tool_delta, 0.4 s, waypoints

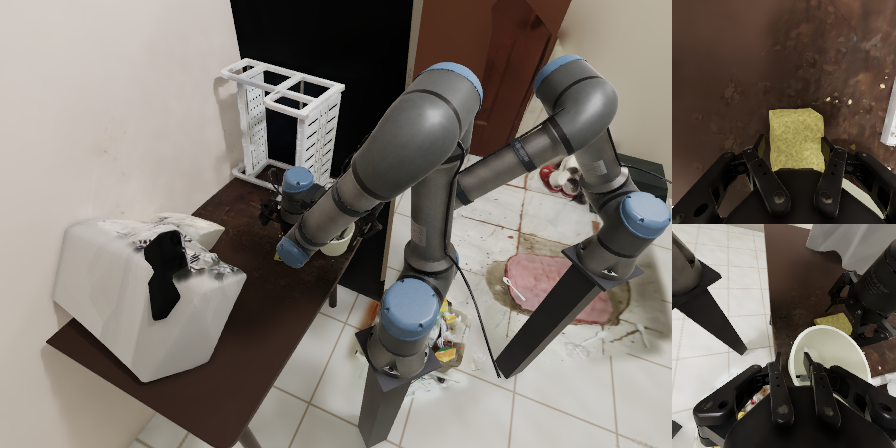R 41 832 714, -47 81 -35, -80 -21 57, 37. L -136 888 708, -15 99 5, 27 0 96, 81. Camera 905, 0 73 68, 100 -1 0

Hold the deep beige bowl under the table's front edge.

R501500475500500500499 L503500478500500500501
